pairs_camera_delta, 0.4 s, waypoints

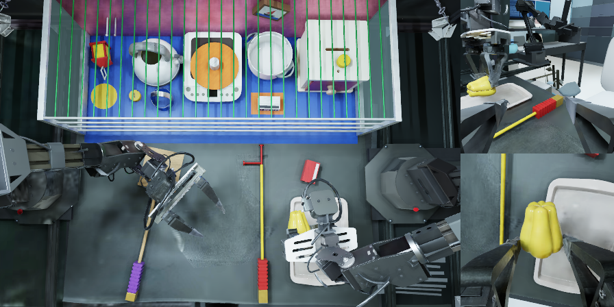R 163 179 740, -18 -9 98, 98 -12 17, 46. L -44 147 695, 74 67 -4, -67 74 -8, 60. Camera 853, 2 -9 -100

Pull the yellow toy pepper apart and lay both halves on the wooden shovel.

R: position x=-53 y=+7 z=-18 rotation rx=+24.1 ry=-11.7 rz=-8.0 grip=-16 | L: position x=+0 y=+0 z=+0
